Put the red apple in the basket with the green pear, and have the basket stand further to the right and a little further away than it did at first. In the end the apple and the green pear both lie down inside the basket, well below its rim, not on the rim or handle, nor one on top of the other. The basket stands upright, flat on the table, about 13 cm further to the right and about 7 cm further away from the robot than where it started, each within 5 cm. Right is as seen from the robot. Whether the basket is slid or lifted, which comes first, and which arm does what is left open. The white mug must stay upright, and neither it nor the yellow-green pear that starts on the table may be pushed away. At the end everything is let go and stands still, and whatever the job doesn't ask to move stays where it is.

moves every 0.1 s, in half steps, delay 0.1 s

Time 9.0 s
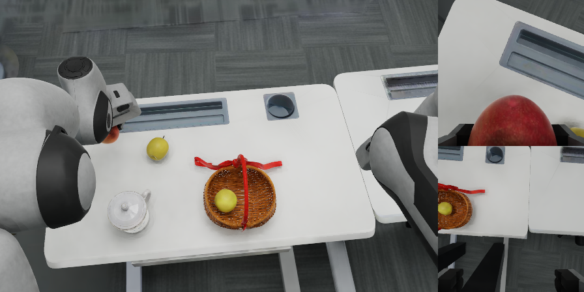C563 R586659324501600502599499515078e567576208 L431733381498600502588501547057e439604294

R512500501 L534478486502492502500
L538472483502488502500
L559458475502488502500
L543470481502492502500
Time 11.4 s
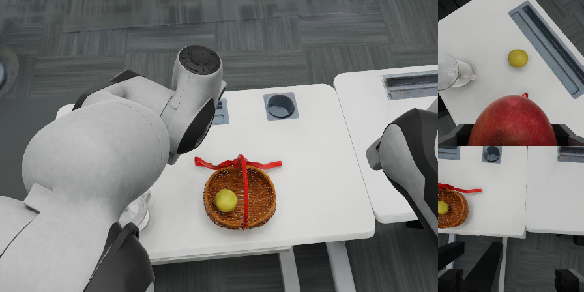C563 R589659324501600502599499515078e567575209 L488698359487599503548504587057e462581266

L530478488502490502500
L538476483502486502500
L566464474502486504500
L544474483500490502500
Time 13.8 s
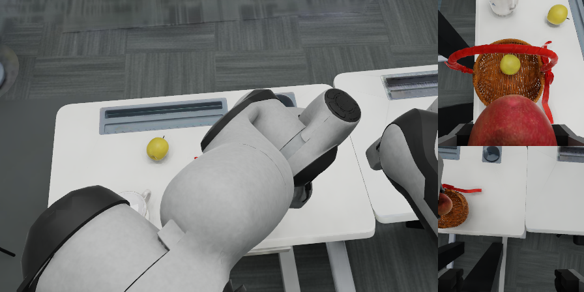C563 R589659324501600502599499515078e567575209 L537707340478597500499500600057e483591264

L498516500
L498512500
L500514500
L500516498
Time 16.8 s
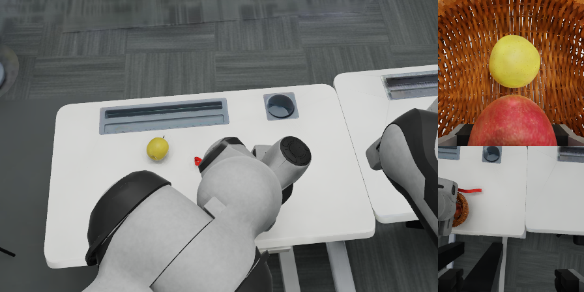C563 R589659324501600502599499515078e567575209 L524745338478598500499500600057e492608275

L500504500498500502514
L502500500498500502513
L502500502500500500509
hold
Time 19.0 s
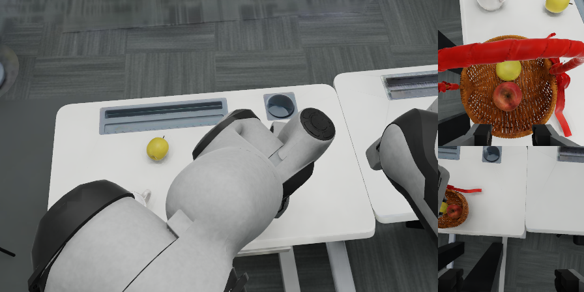C563 R589659324501600502599499515078e567575209 L530718338479598500511502599034e484593266

L496468498497538496500
L497470496497538496500
L496468498497536496500
L494468499497536496500
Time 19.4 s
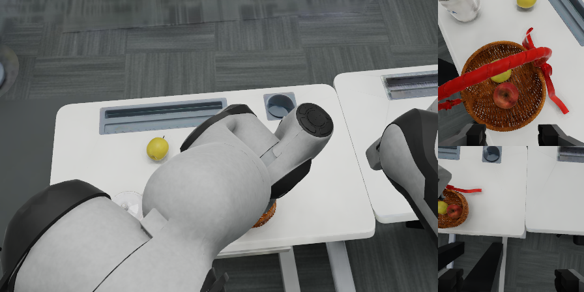C563 R589659324501600502599499515078e567575209 L530711339483599503541504591044e479588265

L494468499497536496500
L492470497497536496500
L490474497495538495500
L490474497497538496500
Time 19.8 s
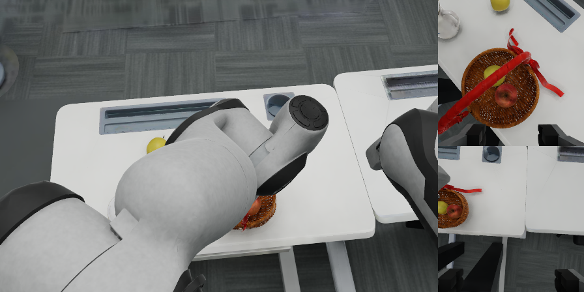C563 R589659324501600502599499515078e567575209 L529705339488599504565505576044e474585263

L486478496497536496500
L486478496497536496500
L484482496495536495500
L484484498495536495500
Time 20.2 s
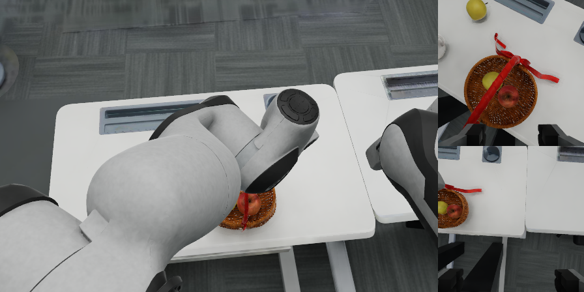C563 R589659324501600502599499515078e567575209 L527701339492600504584505554044e469582262

L480486496495536495500
L478488495497536494500
L478490495497534494500
L480494496497530496500
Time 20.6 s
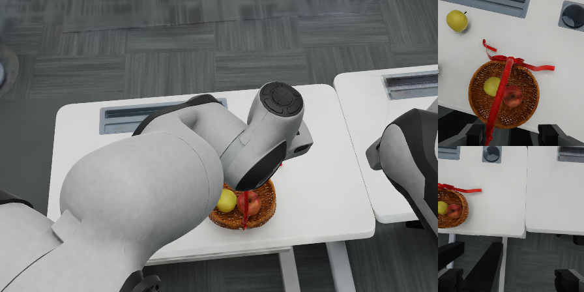C563 R589659324501600502599499515078e567575209 L523698339496600503595503530044e466580261

L484496496496522498500
L486498496498518498500
L487498494498518498500
L484496496498518498500
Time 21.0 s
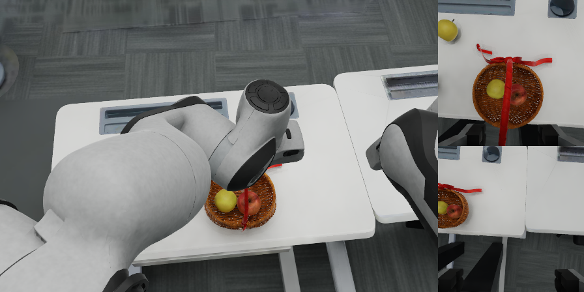C563 R589659324501600502599499515078e567575209 L520698339498600501599502513044e463579261

L484496496498518498500
L490498497498510498500
L498500496
hold
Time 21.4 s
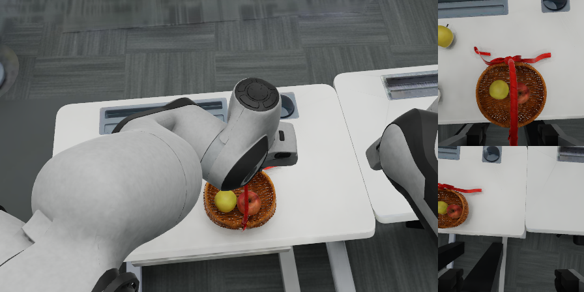C563 R589659324501600502599499515078e567575209 L517697339500600500600500503044e462578260

hold
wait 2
L500516500500500500489
L500532500500500500489
L500538502
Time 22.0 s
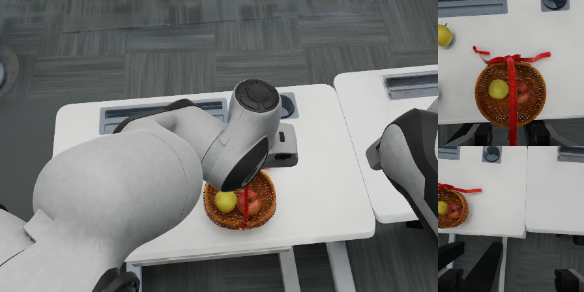C563 R589659324501600502599499515078e567575209 L517699338500600500600500503030e462578261

L502522504
L500510504
L500512502
L500520502
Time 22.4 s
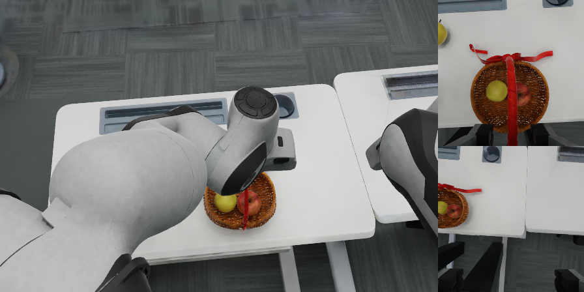C563 R589659324501600502599499515078e567575209 L518704339500600500600500503031e463580264

L502518504
L500514504
L500512504
L500514502
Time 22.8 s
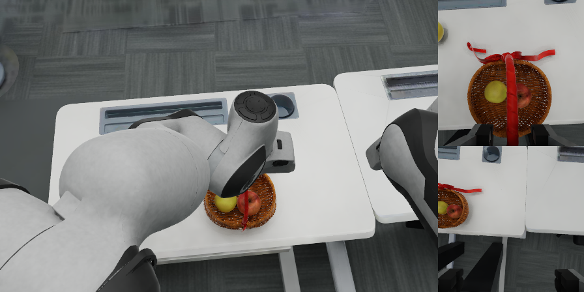C563 R589659324501600502599499515078e567575209 L518707339500600499600500503031e464582265

L500508502502500500469
L500502502502500500469
L500500502502500502485
L498500500500500502491
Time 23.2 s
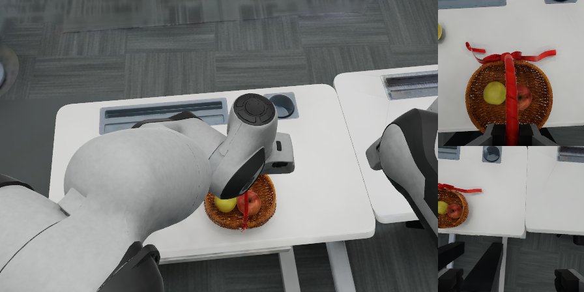C563 R589659324501600502599499515078e567575209 L518709339500600500600500503010e465582266

L500500500500500502491
L500500500500500500491
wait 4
L507488505
L513474510
L533464524
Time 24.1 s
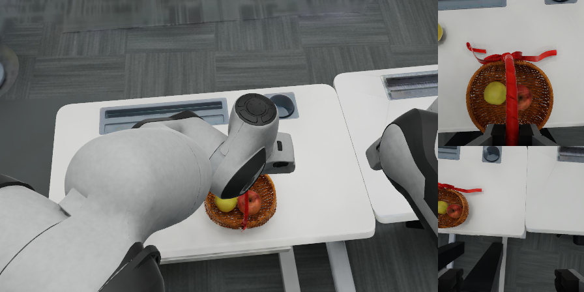C563 R589659324501600502599499515078e567575209 L518708339500600501600500503010e465583266

L548460534
L559474541
L559488541
L541498531
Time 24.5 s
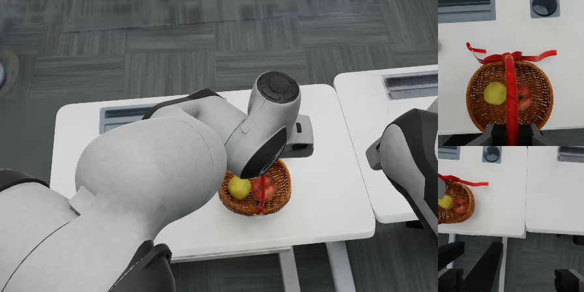C563 R589659324501600502599499515078e567575209 L528702346500600501600500503010e468585268

L543496531
L550496536
L548496534
L541504529
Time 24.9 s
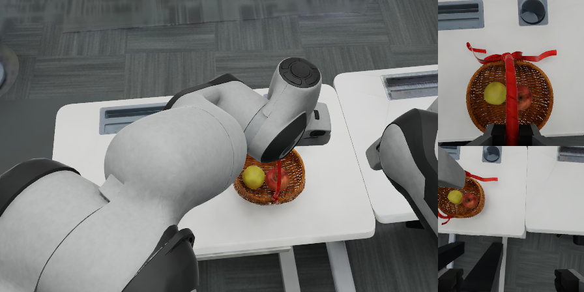C563 R589659324501600502599499515078e567575209 L538702353500600501600500503010e472590273

L531506524
L533506526
L530506522
L515500512
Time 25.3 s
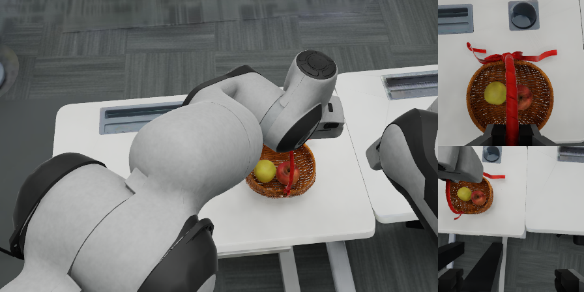C563 R589659324501600502599499515078e567575209 L544704358500600500600500503010e477596277

L507504507
L505510505
L507514507
L507512507
